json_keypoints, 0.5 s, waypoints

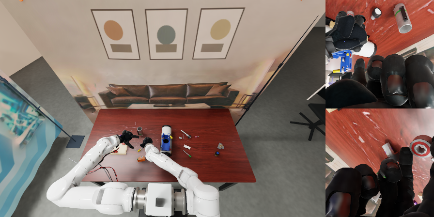R 457 144 56, -5 -10 -99, -97 -24 7, 23, tips -52 -138 167, -24 -165 160, -30 -151 102, -14 -149 95, -3 -130 70. L 411 253 245, -14 -40 -91, 94 -34 0, 73, tips -57 112 204, -35 196 198, -1 133 118, 2 131 100, 14 126 83. Camera -71 -30 1282, 63 4 -77, 4 -100 -2
{"right": {"points": [462.8, 155.7, 175.5, 477.5, 149.0, 54.7, 435.9, 138.6, 57.8], "thumb": [-51.9, -137.8, 167.2], "index": [-24.2, -165.3, 159.7], "middle": [-30.2, -150.7, 101.8], "ring": [-13.8, -149.1, 95.1], "little": [-2.5, -130.1, 69.7]}, "left": {"points": [428.8, 301.2, 353.9, 455.3, 237.4, 245.2, 367.6, 269.5, 245.1], "thumb": [-57.4, 112.3, 203.8], "index": [-34.8, 196.4, 198.4], "middle": [-0.9, 133.1, 117.8], "ring": [2.2, 131.3, 99.6], "little": [14.3, 125.9, 83.3]}}

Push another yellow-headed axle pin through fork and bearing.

{"right": {"points": [517.8, 93.5, 287.3, 481.4, 131.3, 178.0, 451.0, 119.3, 189.5], "index": [-24.5, -165.8, 159.9], "little": [-2.6, -130.1, 69.5]}, "left": {"points": [428.7, 301.0, 353.9, 456.2, 237.1, 245.2, 366.6, 269.8, 245.1], "thumb": [-56.8, 112.6, 203.9], "index": [-34.4, 196.0, 198.4], "ring": [2.2, 131.4, 99.6], "little": [14.3, 125.8, 83.4]}}
